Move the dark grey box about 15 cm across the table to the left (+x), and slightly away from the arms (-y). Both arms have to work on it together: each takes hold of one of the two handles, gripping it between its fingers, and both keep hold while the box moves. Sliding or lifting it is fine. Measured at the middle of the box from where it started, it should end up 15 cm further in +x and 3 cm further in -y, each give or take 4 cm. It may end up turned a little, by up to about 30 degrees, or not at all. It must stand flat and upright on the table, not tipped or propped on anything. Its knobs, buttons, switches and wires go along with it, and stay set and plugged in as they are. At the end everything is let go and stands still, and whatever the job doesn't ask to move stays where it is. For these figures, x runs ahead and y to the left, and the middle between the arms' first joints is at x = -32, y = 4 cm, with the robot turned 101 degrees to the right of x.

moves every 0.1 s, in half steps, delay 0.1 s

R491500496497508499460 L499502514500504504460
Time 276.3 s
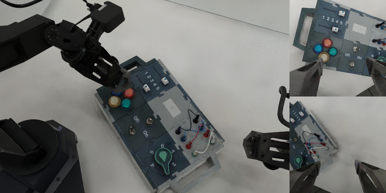C564 R559635287487590541402481510070 L483629323542589515569479431070

R479502491495518498460 L499502528500506509460
R465502485492528498473 L499500548500510516472
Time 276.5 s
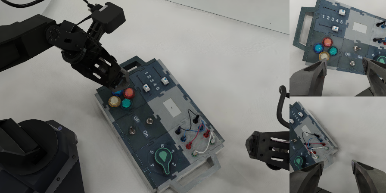C564 R558635286489591540403481516037 L482631324540591513568480430038

R458504482490532494492 L501496565501514518491
R457504480489534492500 L499498573502516520500
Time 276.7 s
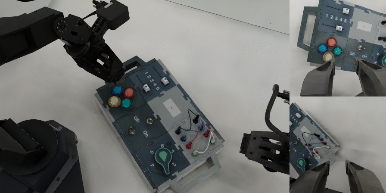C564 R553636284493593537406482528030 L482632329535593510566483427030

R457502484491536491500 L499498573503516519500
R458498489492538493500 L499500573503516519500
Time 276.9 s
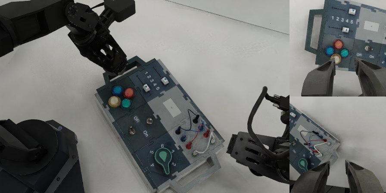C564 R549637281499594533410485540030 L482633334529595508564487424030

R459498491492538493500 L499504573503518521500
R459500491492538493500 L500514575503516521500
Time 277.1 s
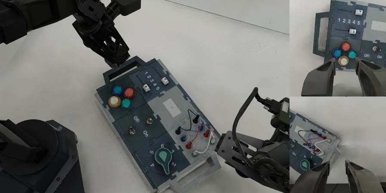C564 R545638279504595529415488551030 L481634340522597506560491421030

R454502491492538493500 L499524573502516520500
R454508491492538493500 L500536566504514516500
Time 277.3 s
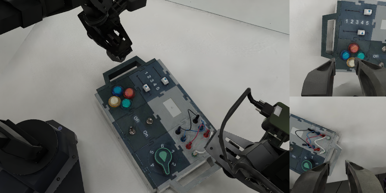C564 R541639277509596525422491562030 L481637346516599505557495418030

R453512489492538493500 L498546560505512513500
R455530488490538494500 L501556547505508509500
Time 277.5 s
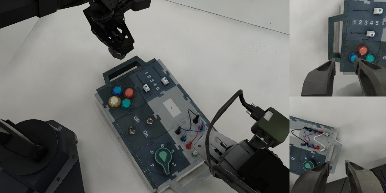C564 R537641276513597520430495572030 L481642350511599504554497416030

R459540491493534495500 L502554538505506504500
R469532497495524496500 L501536527505504502500
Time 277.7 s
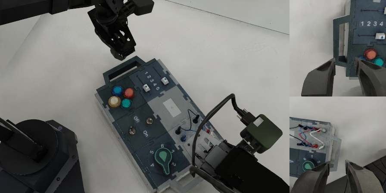C564 R533645274517597514439499579030 L481648353508600503552498415030

R480530502499514498500 L501524518506502499500
R487530505500508500500 L499518510
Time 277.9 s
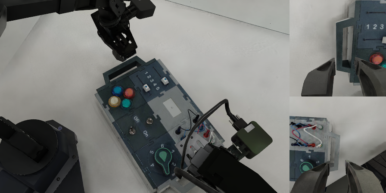C564 R531648273519597512443501582030 L481651354508600504552499414030

R491532505501506502500 L497518506
R496530502500506500500 L498514505
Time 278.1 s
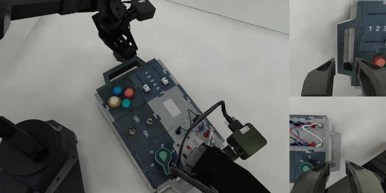C564 R530650274518598512444500583030 L481653354508600505552500414030

R500524500 L497512506
R499520498 L496508505
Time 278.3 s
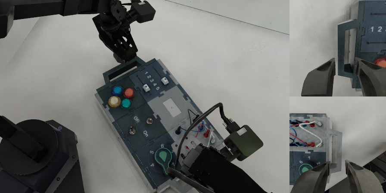C564 R529653274518598512446500584030 L481655354508600505552500414030

R502516499501502497500 L498504505
R504514498 L497504504
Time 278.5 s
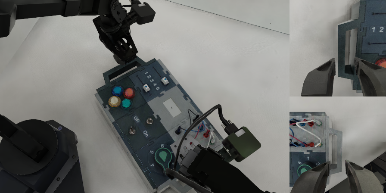C564 R529654274518598511446500584030 L481656355508600505552500414030

R504514498501502497500 L497502504
R502514499 L497504504
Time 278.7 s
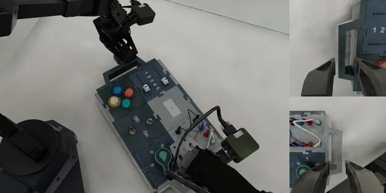C564 R529656274518598511446500584030 L481657355508600505552500414030

R504512498 L498502505
R502506499 L497498504
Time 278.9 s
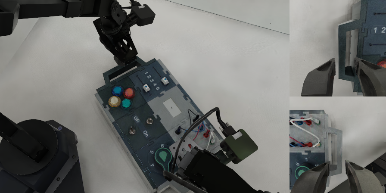C564 R529657274518598511447500585030 L481658355508600505552500414030

R506502499 L497494504
L498496501
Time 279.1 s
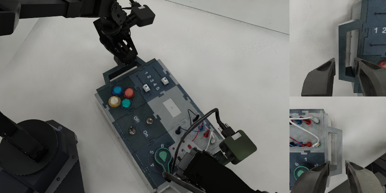C564 R529657274518598511447500585030 L481658355508600505552500414030

R506500499 L497494504
R504500500 L497494504
L499494503
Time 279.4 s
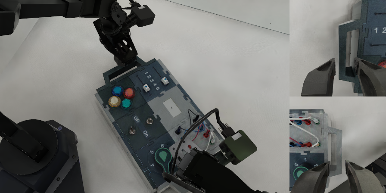C564 R529657274518598511447500585030 L481658355508600505552500414030

L499494503
L501492502
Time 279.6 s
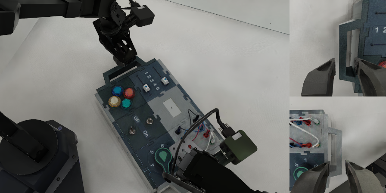C564 R529657274519598512447500585030 L481658355508600505552500414030

L499494503
L501496502
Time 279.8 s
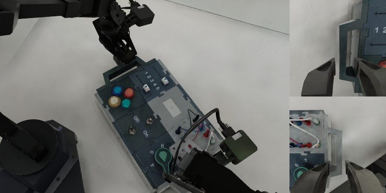C564 R529657274519598512447500585030 L481657355509599505552500414030

hold
hold
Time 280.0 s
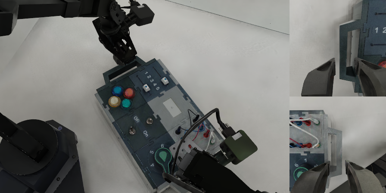C564 R529657274519598512447500585030 L481657355509599506552500414030

hold
R507514496 L498514496
R512528493 L495528496
R515540494 L495540496
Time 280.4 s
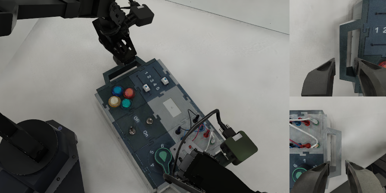C564 R530659273519597512446500584030 L481658355509599507551501414030

R512542496 L494548497
R509528500 L495536496
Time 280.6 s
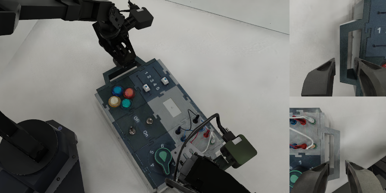C564 R530663273519597512446500584030 L481662355510599507551501414030

R509526500 L496532497
R505524502 L498532496
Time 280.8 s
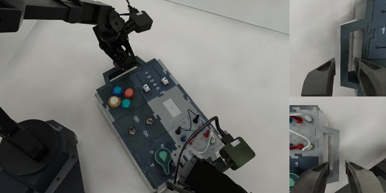C564 R531664272519597512446500584030 L480664355510599507551501414030

R505524502 L497534495
R505522502 L498530496
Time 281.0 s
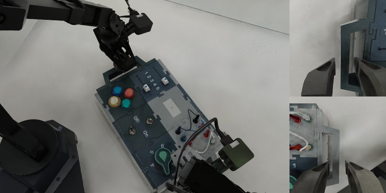C564 R531667273519597512446500584030 L480666355510599507551501414030

R507520501 L498526496
R507518501 L498526496
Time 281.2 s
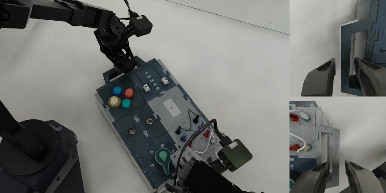C564 R531668273519597512446500584030 L480667355510599507551501414030

R507514501 L497522495
R504512503 L498522496497500504495
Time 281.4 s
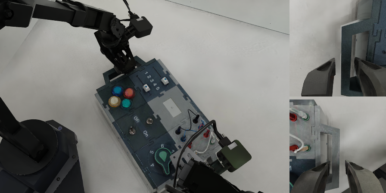C564 R531669273519597512446500584030 L480669355510599507551501414030

R506514503 L500520496496500502495
R506510503497502499492 L500514500496500502494
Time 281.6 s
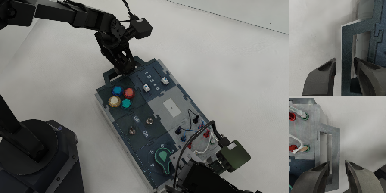C564 R530670273519597512446500584030 L480670355509599507551501414026

R505506504497502499492 L500512500
R503502505500502500474 L502508499498500501476
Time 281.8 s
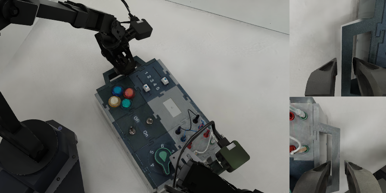C564 R531671273519598512446501584023 L480671355509599506552501414023

R502500504500502500477 L502506499498500501477
R503500501500502500486 L500504504501500502486
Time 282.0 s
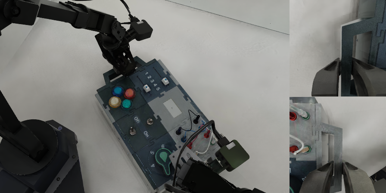C564 R530671273519598512446500584015 L480671354509599506552500414014

R504500500499502498486 L499504503499500503486
R504500500499502498486 L499506503499500503486
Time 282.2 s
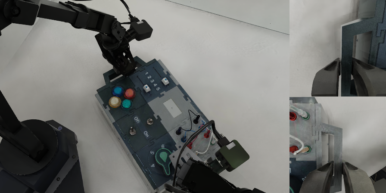C564 R530671273519598512446500584015 L480671354509599506552500415014

R504500500 L499506503
R504502500 L499506503
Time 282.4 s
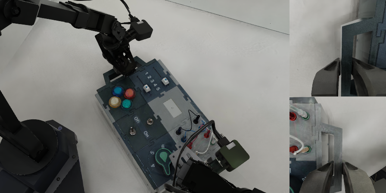C564 R530671273519598512446500584015 L480671354509599506552500415014

R504502500 L501506502
R506502499 L500504504
R504500500 L501506502
L501506502
R504502500 L500504504
R504502500 L499506503
R504502500 L501506502
R506502499 L501506502
R504502500 L500504504
R498488501 L497490504
R495476503 L495478503
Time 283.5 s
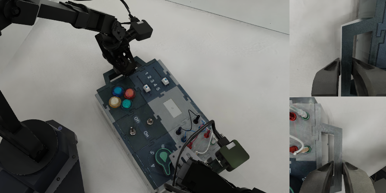C564 R531671273519597512446501584014 L480671354508600505552500415014

R475470513 L478472514
R458466527 L464466531
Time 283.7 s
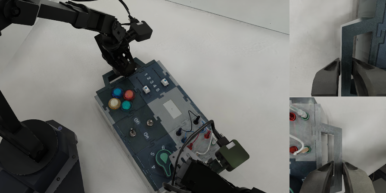C564 R530670272521597510446503584014 L479670353507600503552499415014

R441472543503502505490 L449466548505502497490
R430478552505502504490 L437470557507502496490
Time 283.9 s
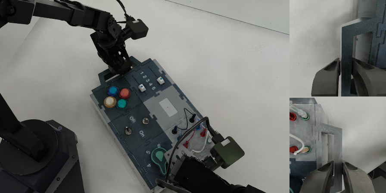C564 R526668275520597510446503584014 L475669355507600502552498415014

R447484540505502504490 L457476546507502496490
R445484541505504504490 L454476550508502498490
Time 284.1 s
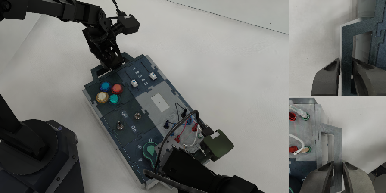C564 R521667278520597510445503584014 L469669358507600502552498415014

R435486544504504503490 L450478554508502498490
R442488540 L454480550508500498490
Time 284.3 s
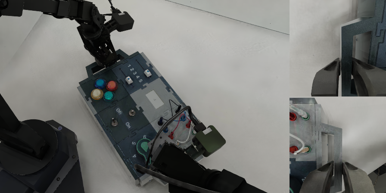C564 R516667281520597510446503584014 L465668361508600503552498414014

R439488542 L450484550
R436486546 L446488552
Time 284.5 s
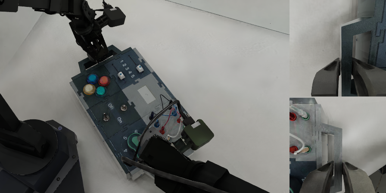C564 R512667283520597510446503584014 L461667363508600503552499414014

R444488539 L453488548
R447486536505502504490 L457490546
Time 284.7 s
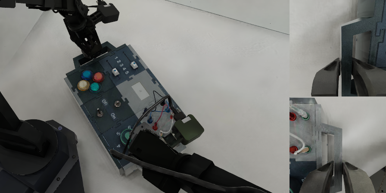C564 R507668286520597510446503584015 L456667367508600504552499414014

R452486533 L464492542
R455486531 L465492540
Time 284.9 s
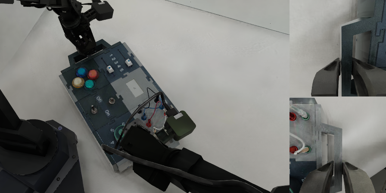C564 R503668288520597510446503584015 L452667369508600503551499414014

R464484526 L472492533
R471488522 L478494530
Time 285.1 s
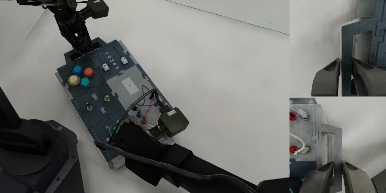C564 R501668290520597510446503584015 L450668370508600503552499414014

R475490521 L484498529
R476492520 L486498528
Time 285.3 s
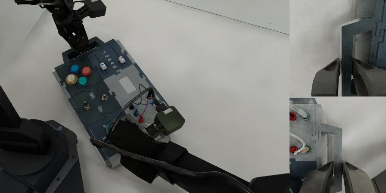C564 R499669291520597510446503584015 L448669371508600503552499414014

R482488517 L490494524
R486488512 L495496521
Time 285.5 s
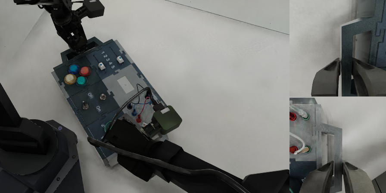C564 R498670291521597510446503584015 L447669372508600503552499414014

R491490512505502504490 L499498519
R492496511 L500500521
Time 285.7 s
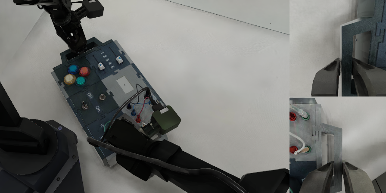C564 R498670291521597510446503584015 L447670372508600503552498414014

R491498512505502504490 L499504519
R492498511 L499502519
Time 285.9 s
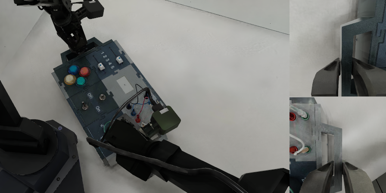C564 R498671291520597510446503584014 L447671372508600503552499415014

R492498511 L499500519
R491496509 L500500516
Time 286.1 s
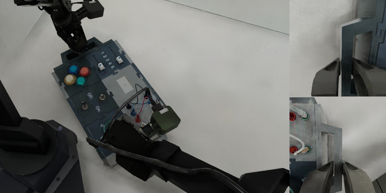C564 R498671292520597510446502584014 L447671372508600504552499415014

R493498508 L498500517
R494498510 L500500516
R495498507 L500500516
R494498510 L500500516
R493498508 L500500516
R494498510 L500500516
R493498508 L500500516
R494498510 L498498517
R493498508 L497500515
R493498508 L500500516
R493498508 L499500514
R494498510 L500500516
R493498508 L497500515
R493496508502502504514 L499500514503502501514
R493496508502502504513 L500498516503502501512
R494492510502502504510 L500494516503500501510
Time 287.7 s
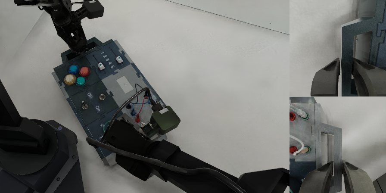C564 R498672291521597510446503584025 L447671374508600505551500414024

R491484512505502504500 L501494506
R494458510 L500468504
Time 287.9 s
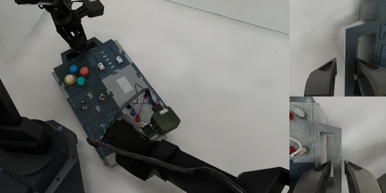C564 R498672292521597510447503585026 L447671374508600505551500414026

R491432509505500504500 L500442504
R492394507505498504509 L499406507502498499509
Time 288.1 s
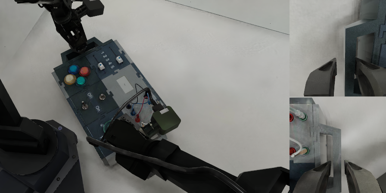C564 R499669291522597509448504585026 L447668374508600504551499414026

R491370505504498507509 L497384511502498499509
R497368495504498507506 L491380516502498499506
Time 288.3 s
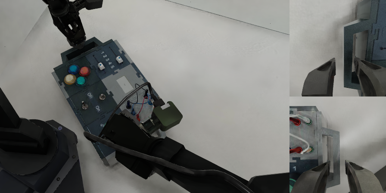C564 R499660291522597509447504585034 L447659375508600504551500414033

R501376488506500506500 L486388521
R500416491506500506500 L490426515
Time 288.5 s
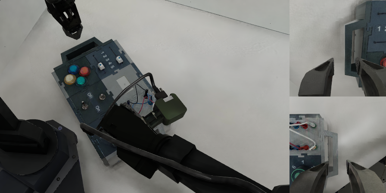C564 R500651290522597509448504585035 L446649377508600504551500414034

R492450498506498506500 L495460507
R488472502504496507500 L500482500
